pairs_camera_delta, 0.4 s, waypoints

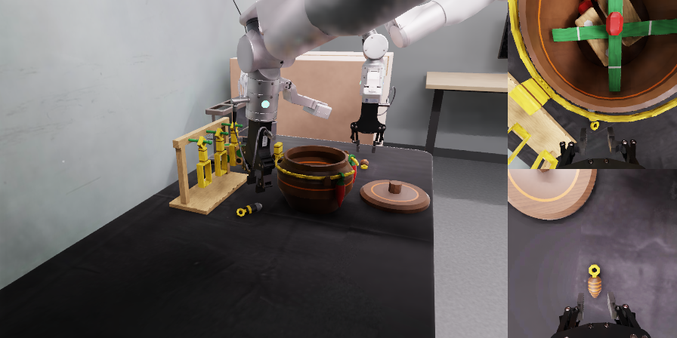R 303 -60 978, -3 98 21, -96 -9 27, 33. L 4 24 724, -6 88 46, 48 43 -76, 30. Camera 364, -2 -93 -37

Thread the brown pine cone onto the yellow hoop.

R: position x=+0 y=+0 z=+0 grip=+1 | L: position x=-8 y=+11 z=+14 rotation rx=+0.1 ry=-4.7 rz=-3.2 grip=-1
